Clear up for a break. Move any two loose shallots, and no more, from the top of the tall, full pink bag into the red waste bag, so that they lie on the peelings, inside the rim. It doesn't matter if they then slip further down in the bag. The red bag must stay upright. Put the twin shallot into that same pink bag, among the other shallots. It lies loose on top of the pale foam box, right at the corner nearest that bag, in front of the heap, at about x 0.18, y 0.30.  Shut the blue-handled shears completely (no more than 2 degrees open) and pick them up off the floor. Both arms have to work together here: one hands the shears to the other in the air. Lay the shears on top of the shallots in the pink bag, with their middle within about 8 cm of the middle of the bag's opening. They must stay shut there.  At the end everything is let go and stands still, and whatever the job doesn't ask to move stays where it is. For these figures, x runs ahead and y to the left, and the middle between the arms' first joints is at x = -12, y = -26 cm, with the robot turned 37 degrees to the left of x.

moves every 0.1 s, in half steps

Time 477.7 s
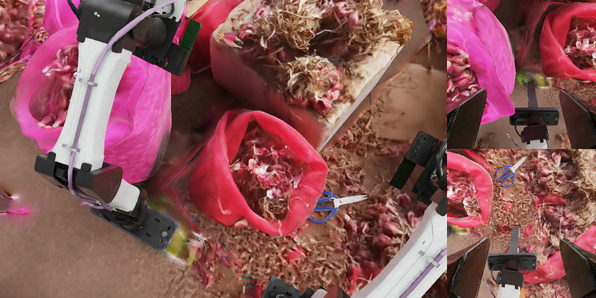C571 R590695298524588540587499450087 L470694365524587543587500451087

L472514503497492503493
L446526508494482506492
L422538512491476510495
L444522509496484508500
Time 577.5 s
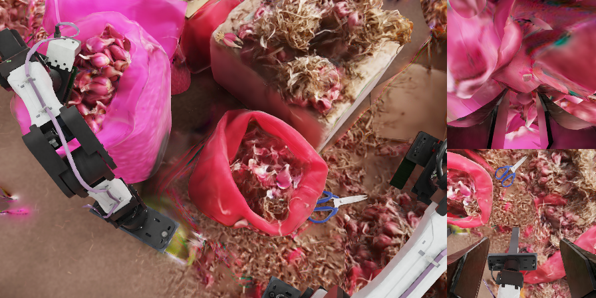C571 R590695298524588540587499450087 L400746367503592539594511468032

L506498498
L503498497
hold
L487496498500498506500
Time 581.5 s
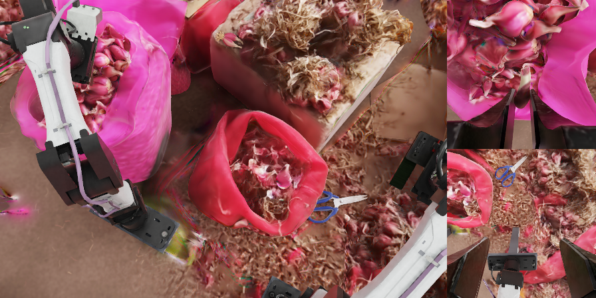C571 R590695298524588540587499450087 L424721367510593534597499475017

L582488468481490487500
L597486467483494487500
L578488469483494489500
L575496466482492491500
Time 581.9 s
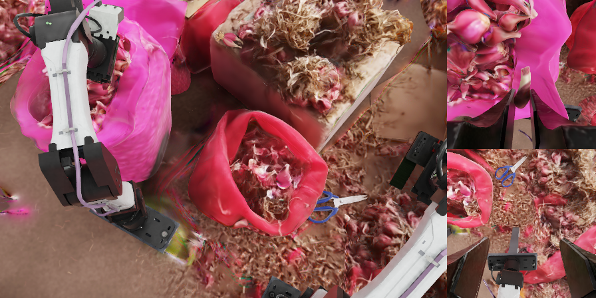C571 R590695298524588540587499450087 L436720366514594531596494474017

L578502463480492492500
L593508462480496492500
L573510460480496492500
L568518458478492493500
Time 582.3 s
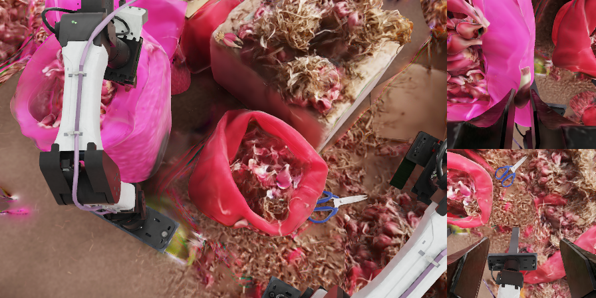C571 R590695298524588540587499450087 L449720364517595528596491472017

L570526457477490495500
L585532452477494495500
L567524460480494496500
L559526467484490497500
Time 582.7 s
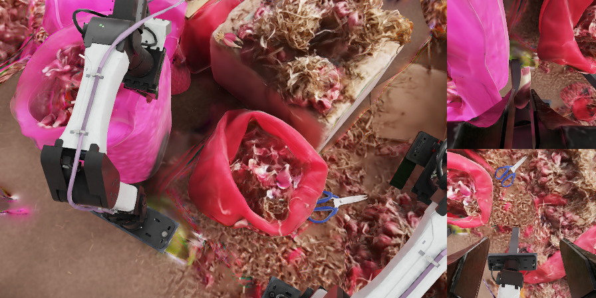C571 R590695298524588540587499450087 L460724360519596520595487471017

L562530471487490498500
L576542464485492499500
L560530471487494500500
L557530474487490500500
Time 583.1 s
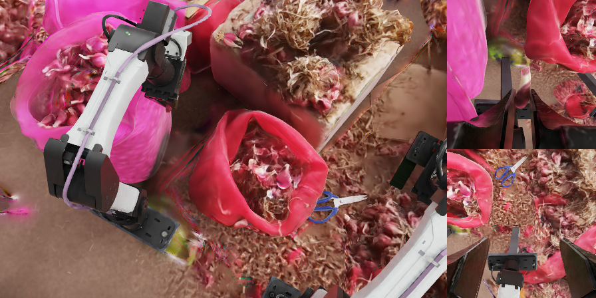C571 R590695298524588540587499450087 L471729356520597516595485472017

L559536476488490502500
L571550467484492503500
L556542473484492503500
L554546478484488503500
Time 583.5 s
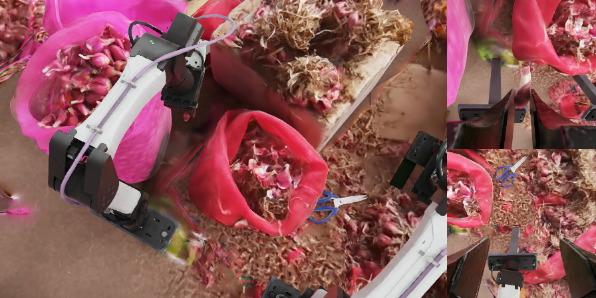C571 R590695298524588540587499450087 L480733352520597514595484472017

L557550476485488505500
L571558467483490506500
L556548473485492507500
L553548476485488507500
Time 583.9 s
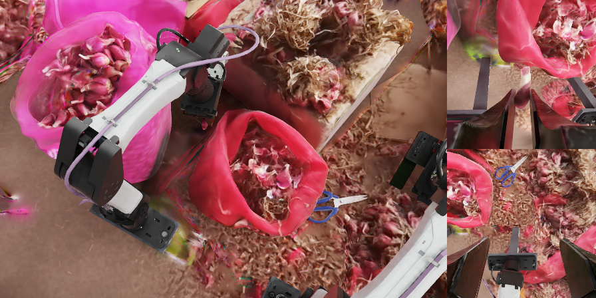C571 R590695298524588540587499450087 L491739349520597511595483474017

L556550477488486508500
L568558469486486509500
L552550472486488509500
L550550473486484509500
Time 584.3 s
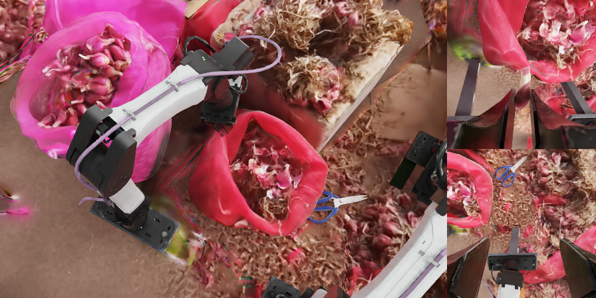C571 R590695298524588540587499450087 L501745347519598508596483476017

L552552474489482510500
L565560467487484511500
L552550472489486510500
L550552479491482510500
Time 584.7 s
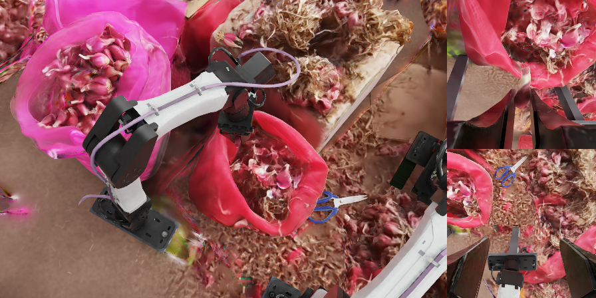C571 R590695298524588540587499450087 L509752343516598505597485481017

L551552483492478509500
L563564479492476509500
L551552483494480508500
L546556486496482506500
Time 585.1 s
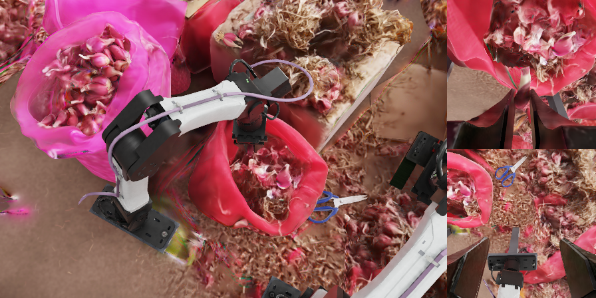C571 R590695298524588540587499450087 L517760339514599504598487488016

L544562492497486505500
L547578488497488505500
L535568486496492508500
L526572485496492508500
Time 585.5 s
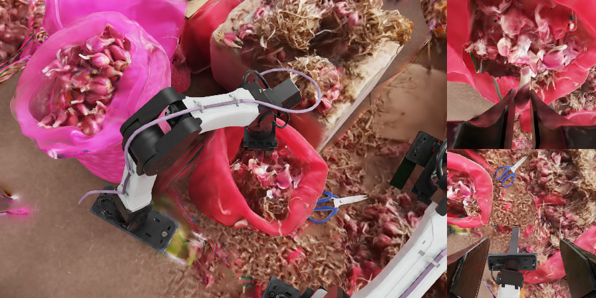C571 R590695298524588540587499450087 L524769339514599505599486492016

L517570488498494507500
L513576487496494508500
L503576484495496510500
L498570482495496510500
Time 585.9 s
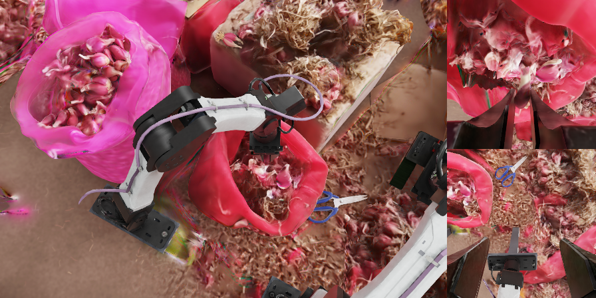C571 R590695298524588540587499450087 L528777339516599506599485493016

L494556481495496510500
L490550482495498510500
L488548483496498512500
L483550482494498513500
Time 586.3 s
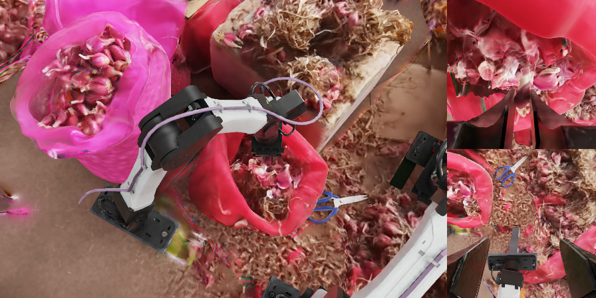C571 R590695298524588540587499450087 L529780339517598507598483493016

L478546480492498515500
L478544478492498515500
L478544478492498513500
L478544480494498513500
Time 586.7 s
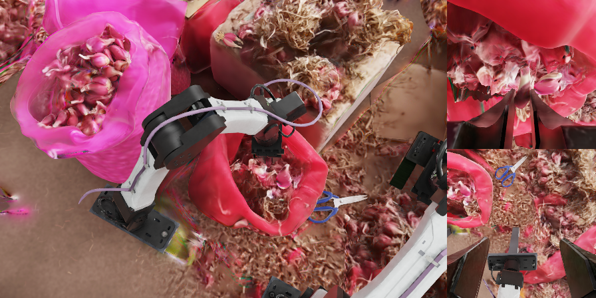C571 R590695298524588540587499450087 L529782339517598507598483493016

L478542478492498515500
L478538478492498515500
L478534480492498513500
L480532479494498513500
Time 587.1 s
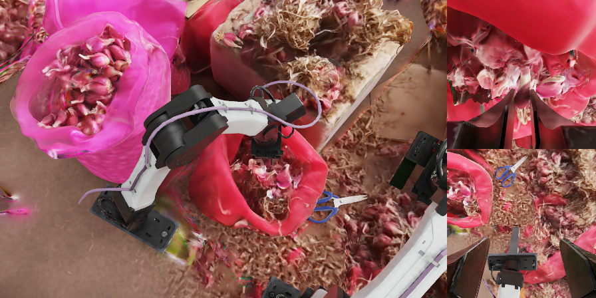C571 R590695298524588540587499450087 L529784339517598507598484493016

L478532480494498513500
L478532478492498515500
L478528480494498513500
L485516486495498510518
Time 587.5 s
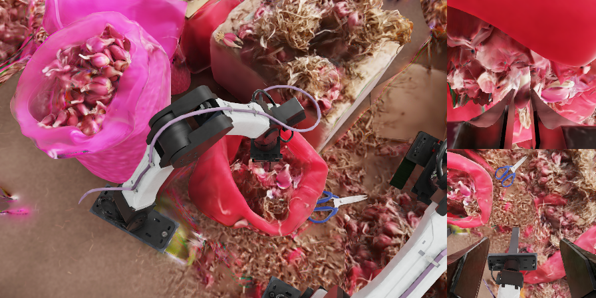C571 R590695298524588540587499450087 L528787338513599505599487494018

L489504493497498505518
L492500496497500505513
L492500496
L493500498
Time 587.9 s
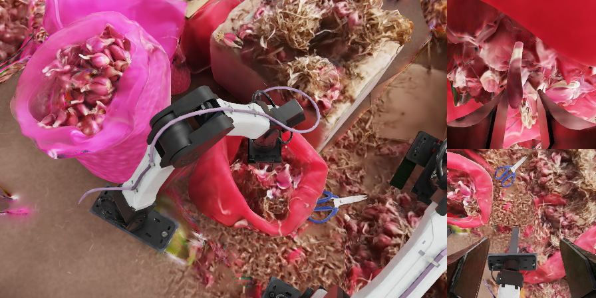C571 R590695298524588540587499450087 L527788337512599505599488495033

hold
hold
L503498503
L505498503
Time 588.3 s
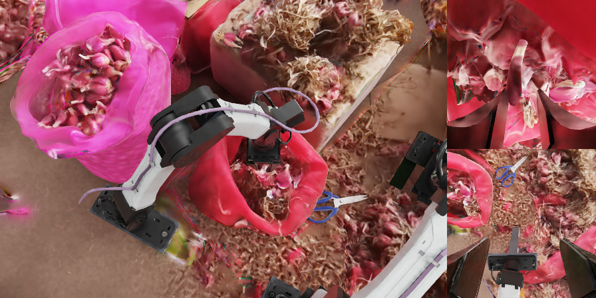C571 R590695298524588540587499450087 L526788336510599504599490495033

L506496504
L506496504
L506496504
L505498503
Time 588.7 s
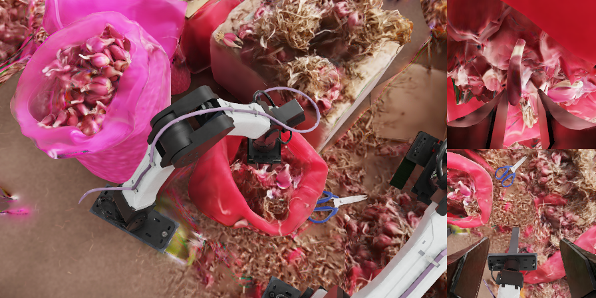C571 R590695298524588540587499450087 L526788337510599504599490495033

hold
hold
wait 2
L498454507501490496500
L496408512502482493500
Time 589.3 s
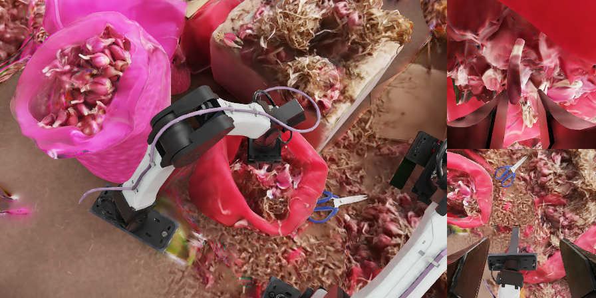C571 R590695298524588540587499450087 L526787336510599504599490495033

L493366523501470491500
L496332537504460486500
L486344560504450486500
L466376567501446489500
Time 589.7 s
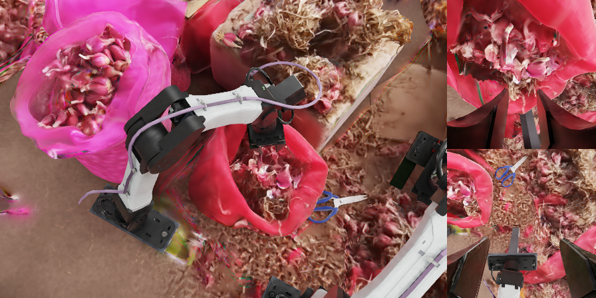C571 R590695298524588540587499450087 L528768342516598508598483508033

L452422571496446495507
L450446572495448497507
L466458556498458494505
L474462560500460494500
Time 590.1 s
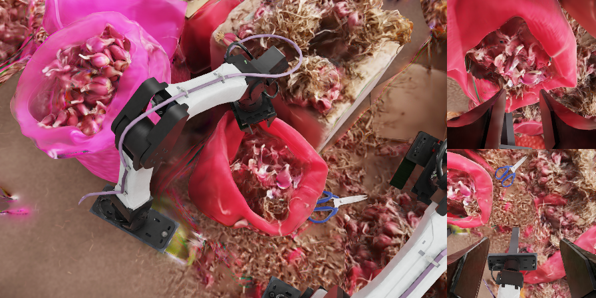C571 R590695298524588540587499450087 L521760354514598510593483533039

L474468566501460491500
L477468569503462490500
L471476577503460490508
L471482577502460493508
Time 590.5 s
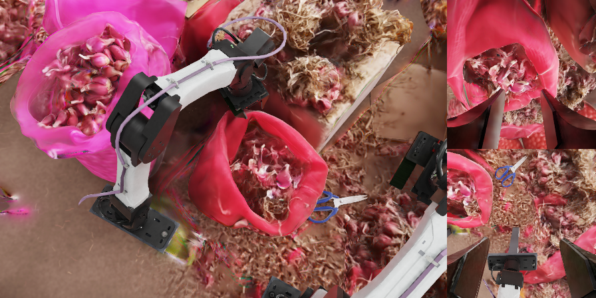C571 R590695298524588540587499450087 L516757366515598514584480550045

L476486572502462493505
L474490579500462494505
L470494580500462494505
L470492580500462494500
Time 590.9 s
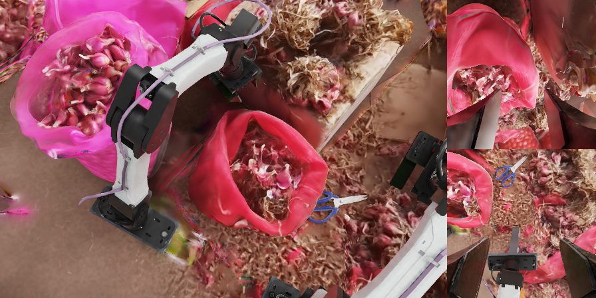C571 R590695298524588540587499450087 L512755378515597518573477564051

L467492583500460494500
L467490583500462494500
L468490585500460494500
L466492586500462494509
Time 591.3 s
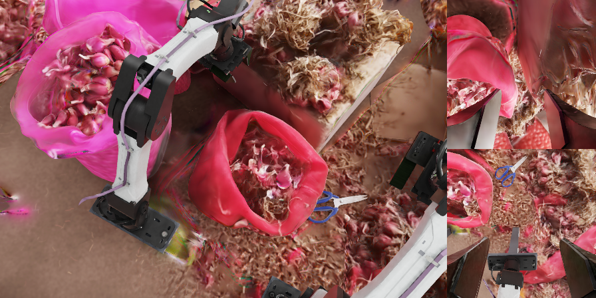C571 R590695298524588540587499450087 L508754392514597522560474576053

L463494584500462494509
L463494584500462494506
L472496560500472494500
L476504561500474494500
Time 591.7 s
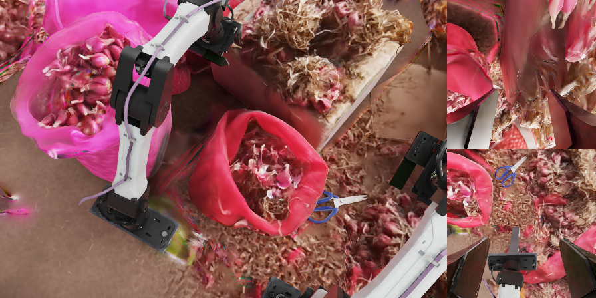C571 R590695298524588540587499450087 L503754404513596525547472584060

L480510566498476494500
L481514580500476494500
L481514563499480496500
L484518548499486496500
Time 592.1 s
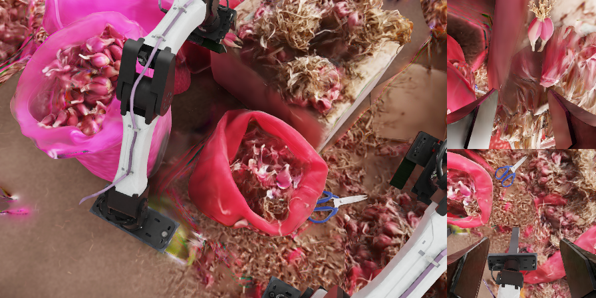C571 R590695298524588540587499450087 L501756415512596526539471587060

L493518536497490497500
L498518539499494498500
L495518535499494498500
L491516529497494499500
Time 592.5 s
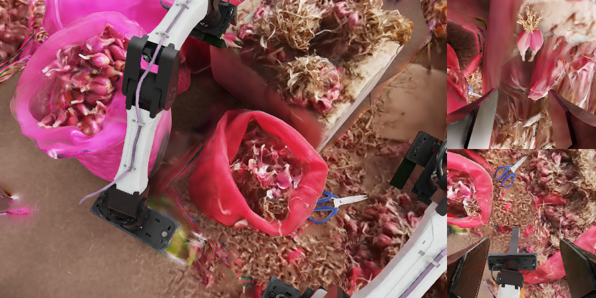C571 R590695298524588540587499450087 L501759421512596527538471588060

L491512522497494499500
L490510520
L491512518
L491512518
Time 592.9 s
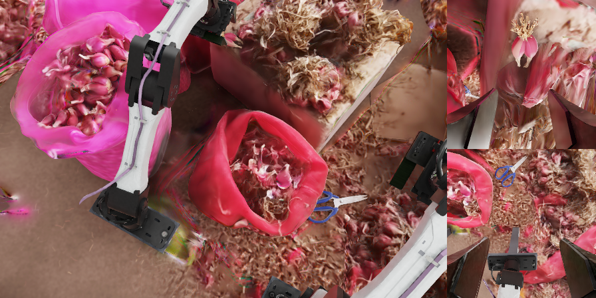C571 R590695298524588540587499450087 L501760424512596527537471588060

L492512520
L492510515
L492506509
L491504505
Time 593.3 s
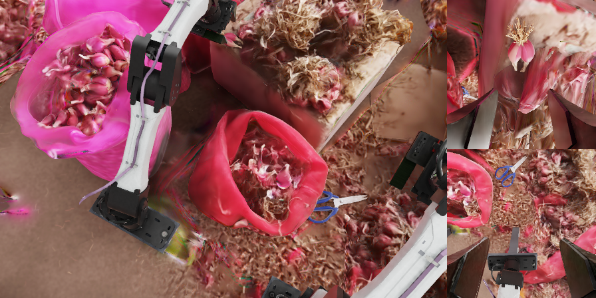C571 R590695298524588540587499450087 L501762425512596526537471588060

L491502505
L493502504
L494502506
L493502504
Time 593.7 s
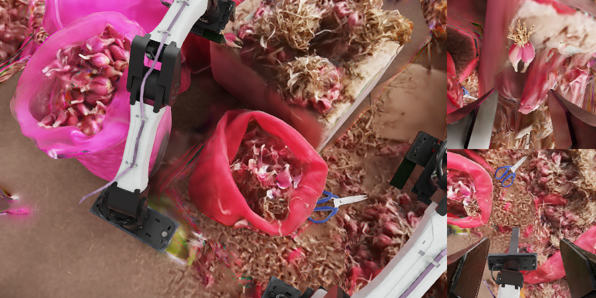C571 R590695298524588540587499450087 L500762425511596526537471589060

L497502503
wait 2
L504502499
hold
L504524507500504500505
